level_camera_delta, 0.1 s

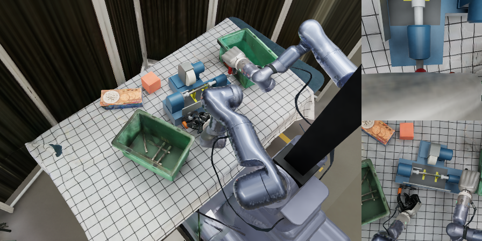R 237 922 853, -4 100 8, -47 -9 88, 23, tips -12 95 116, -28 116 142, -27 72 89, -41 85 76, -54 84 63. L 44 1016 611, -87 43 23, 48 73 49, 32, tips 1 97 116, 18 126 137, 22 85 85, 38 88 75, 62 88 84. Camera 1081, 0 85 53, 100 0 0

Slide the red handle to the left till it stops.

R494500496499499501485t500500500 L496504499499502500507t500500500i500500500m500500500l500500500
